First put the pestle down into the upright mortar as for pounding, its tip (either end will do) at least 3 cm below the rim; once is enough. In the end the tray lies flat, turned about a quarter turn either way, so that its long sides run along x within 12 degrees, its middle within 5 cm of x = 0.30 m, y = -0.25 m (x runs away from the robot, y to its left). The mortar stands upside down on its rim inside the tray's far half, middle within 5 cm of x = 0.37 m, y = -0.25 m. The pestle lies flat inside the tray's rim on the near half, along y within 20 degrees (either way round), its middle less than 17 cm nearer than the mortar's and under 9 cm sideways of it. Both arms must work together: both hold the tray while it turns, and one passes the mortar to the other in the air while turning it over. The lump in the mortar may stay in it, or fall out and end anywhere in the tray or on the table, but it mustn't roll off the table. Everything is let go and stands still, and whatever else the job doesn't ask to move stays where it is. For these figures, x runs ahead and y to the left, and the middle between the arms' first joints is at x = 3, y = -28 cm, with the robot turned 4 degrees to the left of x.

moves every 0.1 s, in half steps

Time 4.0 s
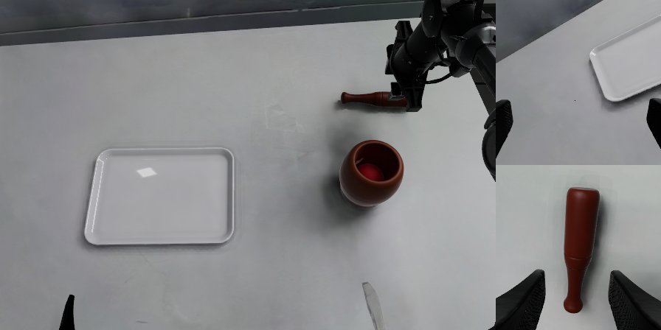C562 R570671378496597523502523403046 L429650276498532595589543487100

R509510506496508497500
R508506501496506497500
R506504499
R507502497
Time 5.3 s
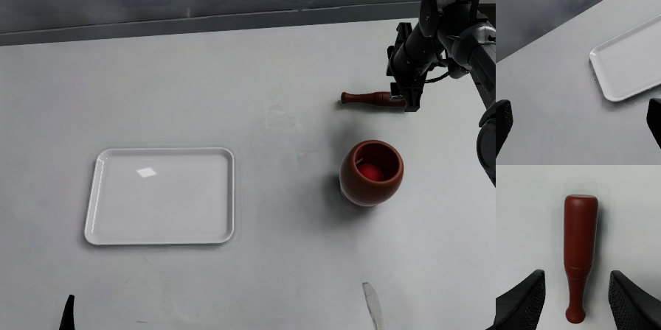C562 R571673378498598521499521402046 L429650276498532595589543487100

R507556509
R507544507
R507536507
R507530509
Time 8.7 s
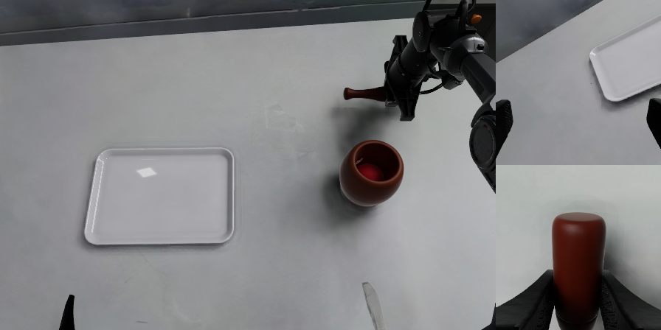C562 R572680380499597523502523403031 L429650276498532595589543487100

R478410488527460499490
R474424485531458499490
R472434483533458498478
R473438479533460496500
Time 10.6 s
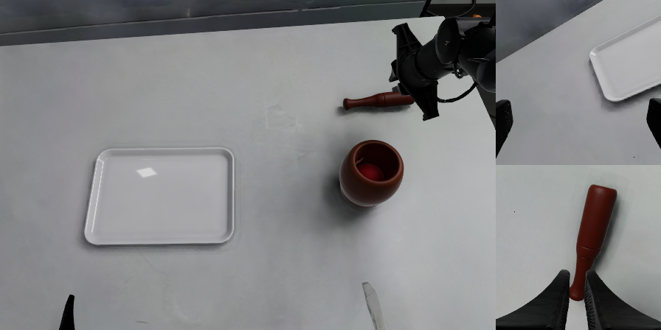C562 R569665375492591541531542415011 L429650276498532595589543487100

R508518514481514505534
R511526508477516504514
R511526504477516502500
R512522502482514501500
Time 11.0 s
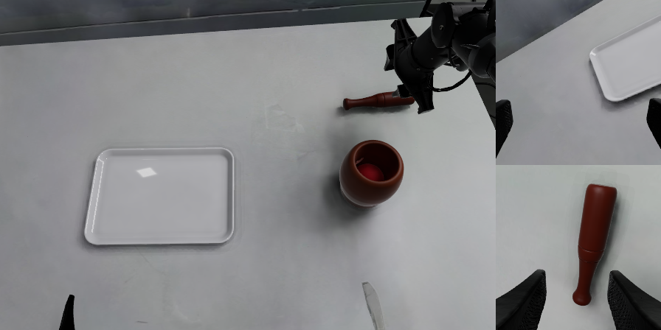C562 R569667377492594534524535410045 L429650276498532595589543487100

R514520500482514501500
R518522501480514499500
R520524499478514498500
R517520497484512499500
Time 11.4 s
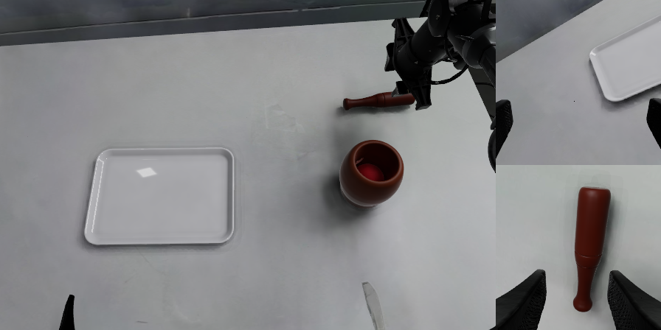C562 R570669379494596526518527405045 L429650276498532595589543487100

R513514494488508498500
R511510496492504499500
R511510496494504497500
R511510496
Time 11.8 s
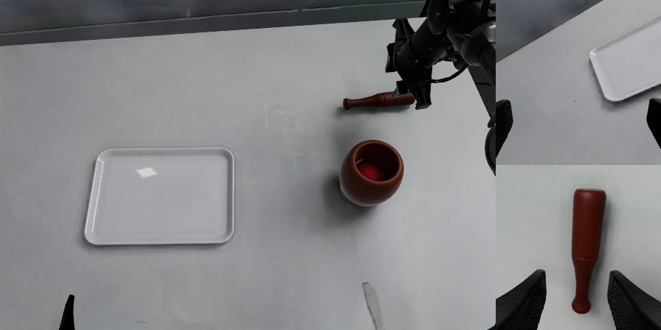C562 R570670379494597524517525404045 L429650276498532595589543487100

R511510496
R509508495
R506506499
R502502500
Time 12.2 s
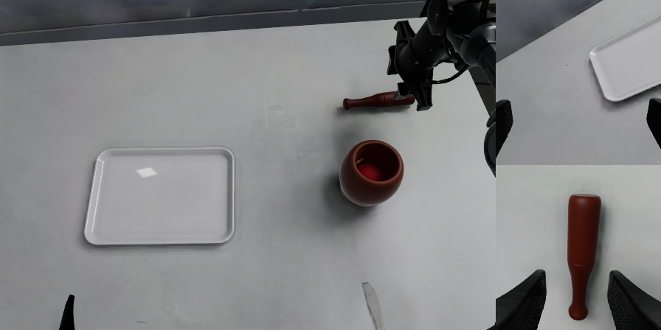C562 R571671378495597522516523404045 L429650276498532595589543487100

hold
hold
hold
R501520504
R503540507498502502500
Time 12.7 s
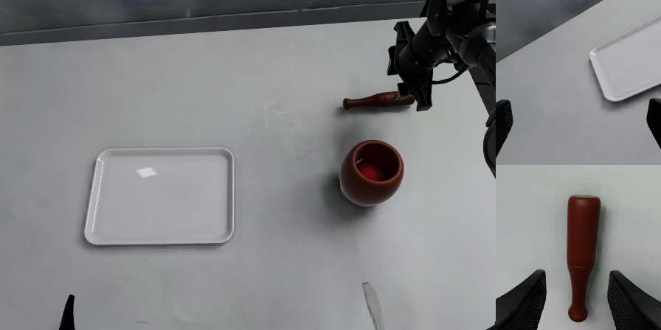C562 R572672378496598522516522404045 L429650276498532595589543487100

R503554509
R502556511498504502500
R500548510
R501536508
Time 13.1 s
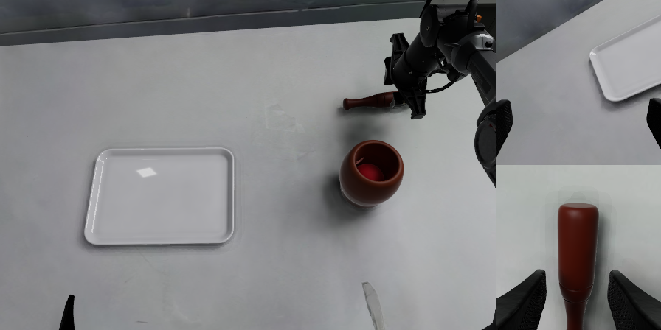C562 R572680379496598520514520403045 L429650276498532595589543487100

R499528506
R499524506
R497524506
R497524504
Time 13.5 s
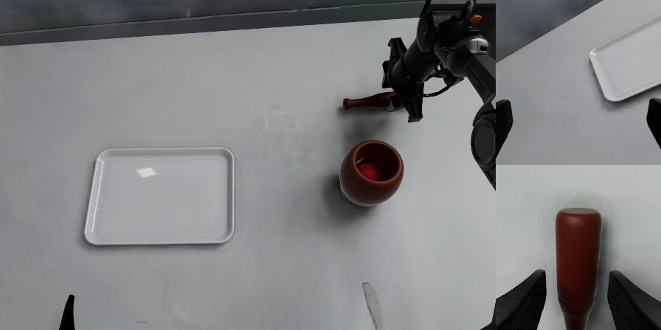C562 R572684380496598520514520403045 L429650276498532595589543487100

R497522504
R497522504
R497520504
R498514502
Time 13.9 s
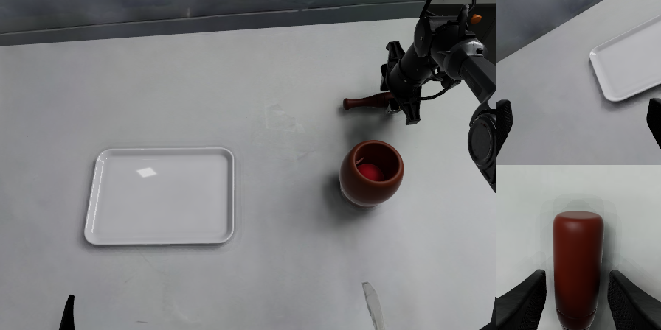C562 R572687381496598520514520403045 L429650276498532595589543487100

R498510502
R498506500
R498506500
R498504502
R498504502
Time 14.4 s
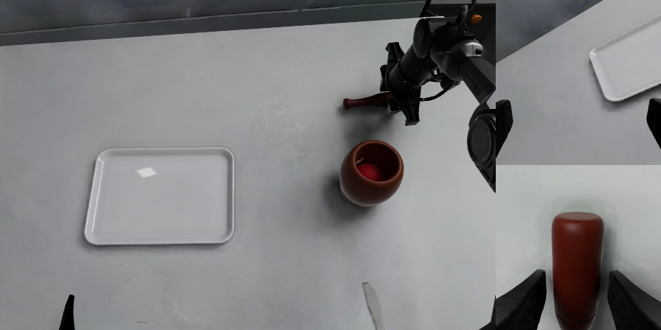C562 R572687381496598520514521403045 L429650276498532595589543487100

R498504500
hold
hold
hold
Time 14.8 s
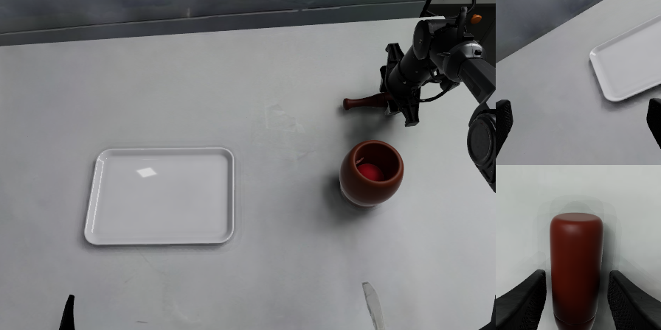C562 R573688381496598520514521403045 L429650276498532595589543487100

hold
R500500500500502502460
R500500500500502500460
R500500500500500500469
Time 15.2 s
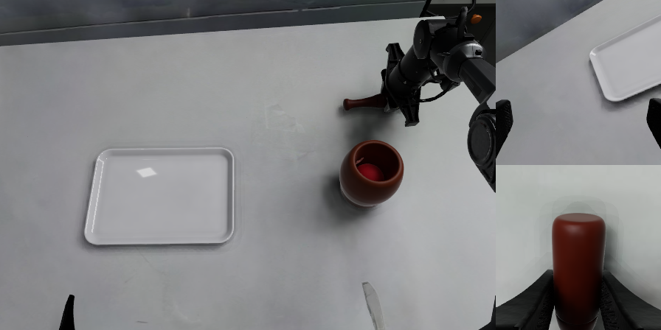C562 R573688381496598521513521403031 L429650276498532595589543487100

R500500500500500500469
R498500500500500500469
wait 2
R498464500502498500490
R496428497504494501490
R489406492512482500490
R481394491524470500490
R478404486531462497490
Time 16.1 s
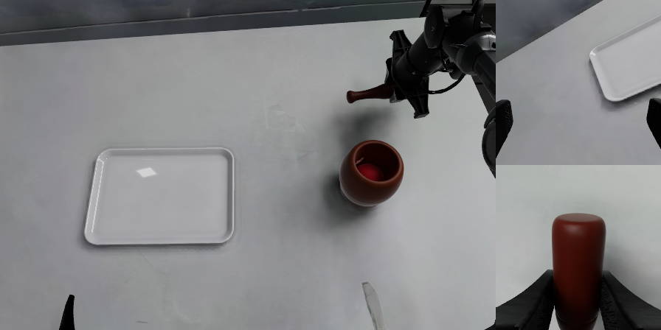C562 R571676379493596526522527406031 L429650276498532595589543487100

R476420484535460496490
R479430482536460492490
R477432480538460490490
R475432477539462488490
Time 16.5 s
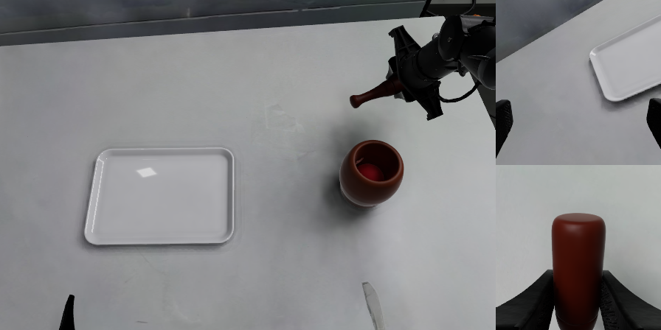C562 R569666374489591540541541419031 L429650276498532595589543487100

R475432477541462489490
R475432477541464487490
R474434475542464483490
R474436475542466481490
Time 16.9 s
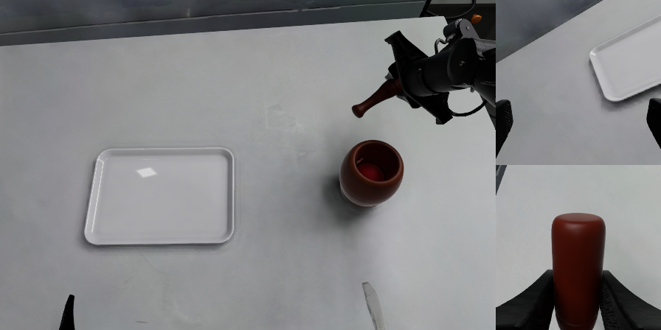C562 R566658369486582555559552438031 L429650276498532595589543487100

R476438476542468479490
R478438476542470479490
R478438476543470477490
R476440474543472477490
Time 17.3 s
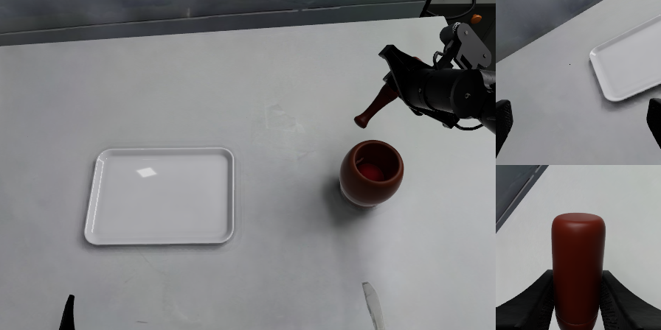C562 R563650363484571568574555460031 L429650276498532595589543487100

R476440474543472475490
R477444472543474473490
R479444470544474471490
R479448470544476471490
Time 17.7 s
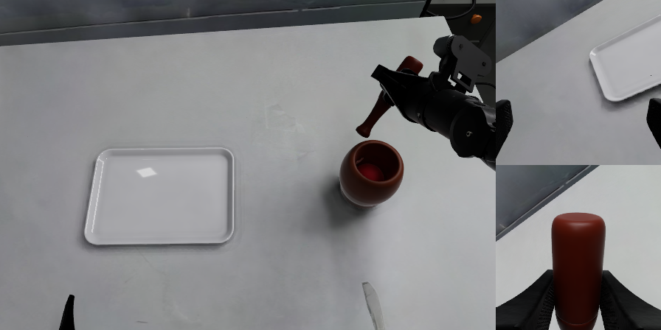C562 R559644357482559579585550482031 L429650276498532595589543487100

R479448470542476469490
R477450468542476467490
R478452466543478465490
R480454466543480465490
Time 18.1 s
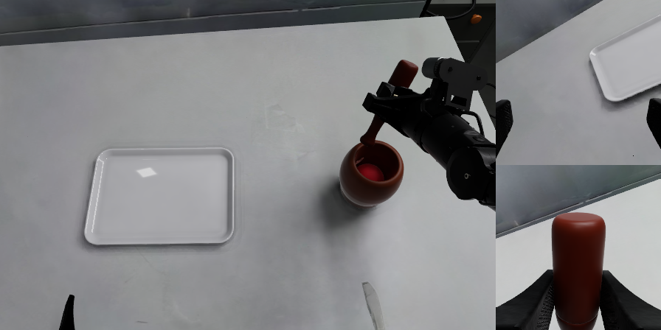C562 R556640351480546587593535503031 L429650276498532595589543487100

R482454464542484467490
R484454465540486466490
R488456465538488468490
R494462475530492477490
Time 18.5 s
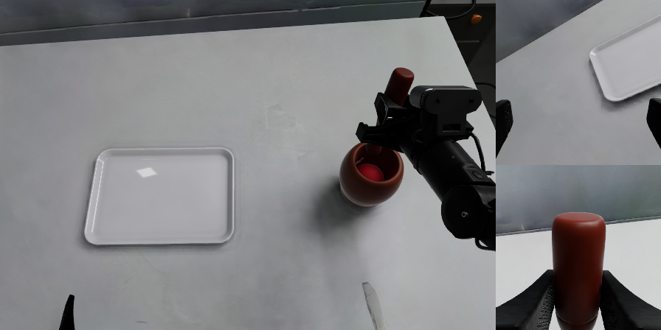C562 R553636344479533592597517516031 L429650276498532595589543487100

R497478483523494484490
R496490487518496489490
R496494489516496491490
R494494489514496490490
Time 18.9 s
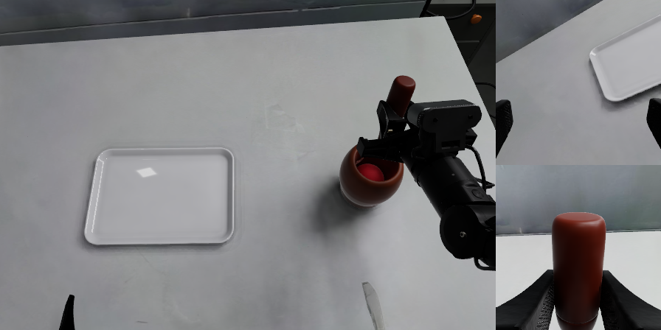C562 R554636342480528594598511518031 L429650276498532595589543487100

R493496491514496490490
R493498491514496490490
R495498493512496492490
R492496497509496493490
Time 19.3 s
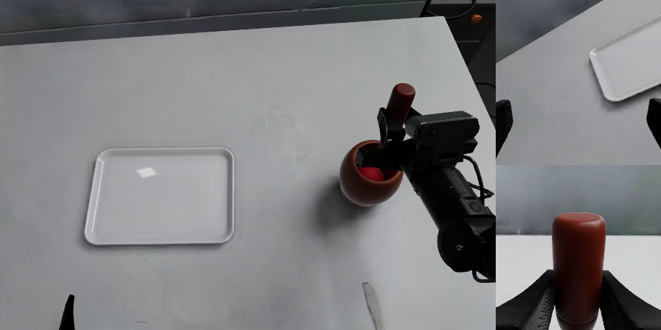C562 R554638340481525595598507518031 L429650276498532595589543487100

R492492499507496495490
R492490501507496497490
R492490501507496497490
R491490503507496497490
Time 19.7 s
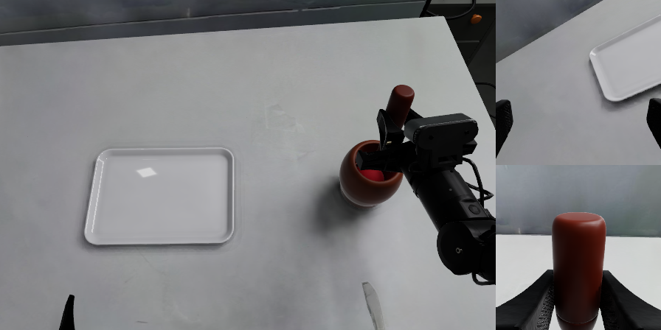C562 R554638339480524595598505519031 L429650276498532595589543487100

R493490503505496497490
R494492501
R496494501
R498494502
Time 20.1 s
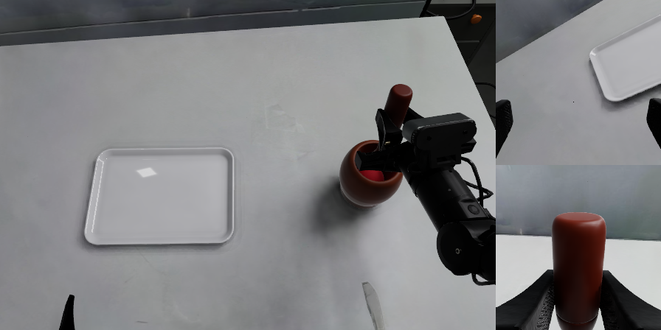C562 R553637339479523595598504521031 L429650276498532595589543487100

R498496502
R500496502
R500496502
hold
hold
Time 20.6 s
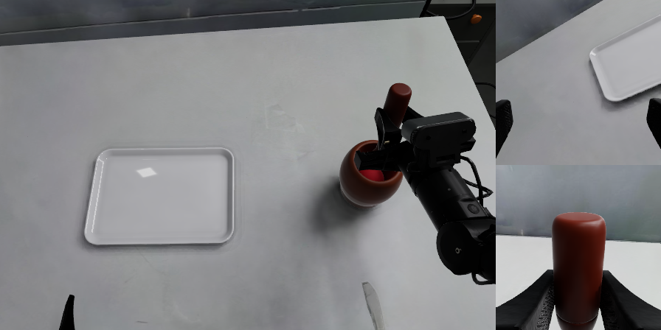C562 R553637340478522595598504521031 L429650276498532595589543487100

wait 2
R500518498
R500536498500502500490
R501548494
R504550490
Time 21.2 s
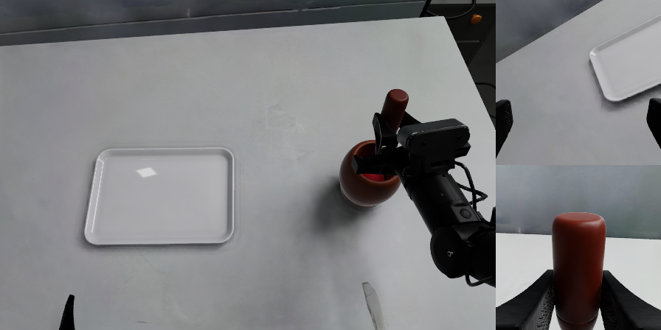C562 R553641340479522595598503520031 L429650276498532595589543487100

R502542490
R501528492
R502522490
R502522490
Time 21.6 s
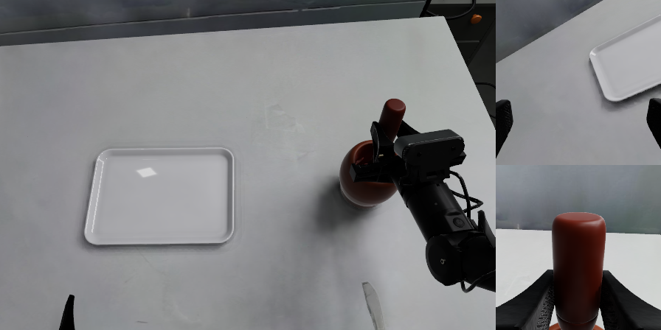C562 R553645339480522596598504520031 L429650276498532595589543487100

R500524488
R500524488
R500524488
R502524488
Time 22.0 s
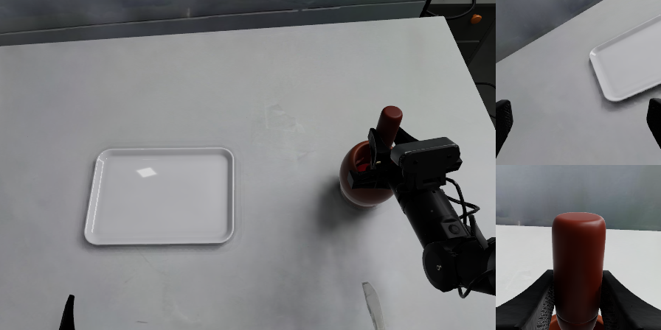C562 R553648338479522595598503520031 L429650276498532595589543487100

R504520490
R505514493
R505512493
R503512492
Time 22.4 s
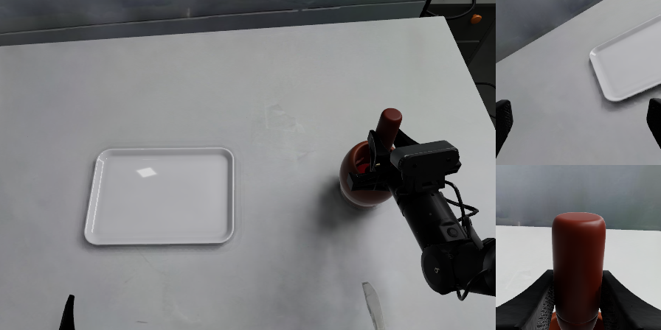C562 R553649338479521596598504520031 L429650276498532595589543487100

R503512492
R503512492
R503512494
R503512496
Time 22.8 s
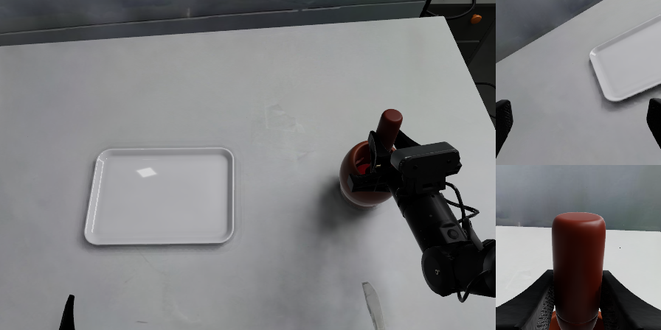C562 R553649337479520596598503520031 L429650276498532595589543487100

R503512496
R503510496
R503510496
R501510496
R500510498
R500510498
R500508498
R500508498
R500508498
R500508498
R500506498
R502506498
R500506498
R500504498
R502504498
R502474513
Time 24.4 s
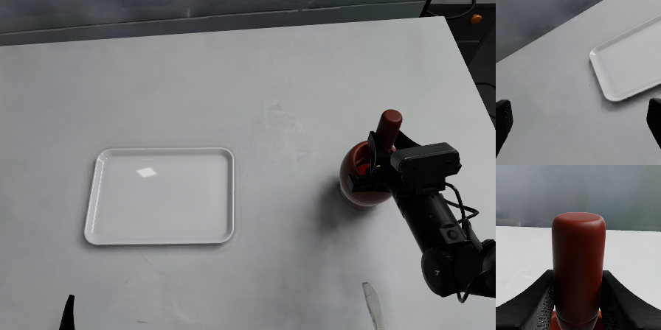C562 R553649337479520596598504520031 L429650276498532595589543487100

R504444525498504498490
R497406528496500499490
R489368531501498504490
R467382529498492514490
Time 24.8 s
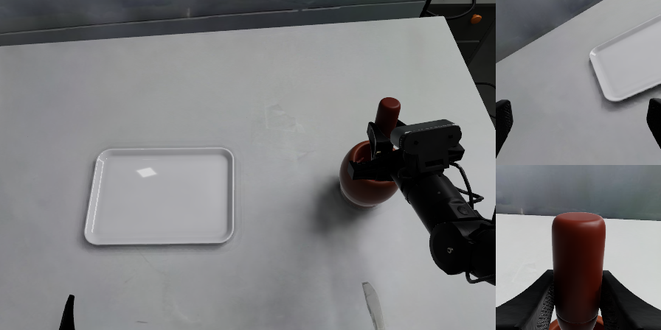C562 R551643339477533592597505522031 L429650276498532595589543487100

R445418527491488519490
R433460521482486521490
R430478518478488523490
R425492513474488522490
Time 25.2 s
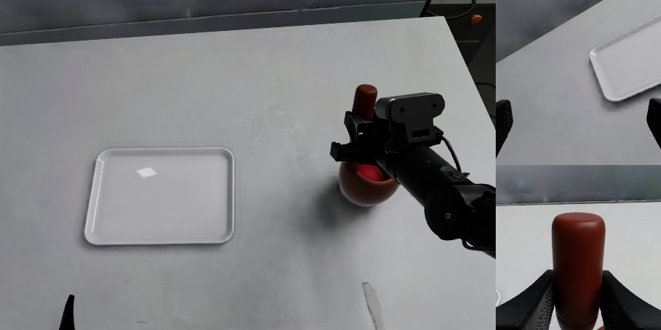C562 R541643340467546583594519527031 L429650276498532595589543487100

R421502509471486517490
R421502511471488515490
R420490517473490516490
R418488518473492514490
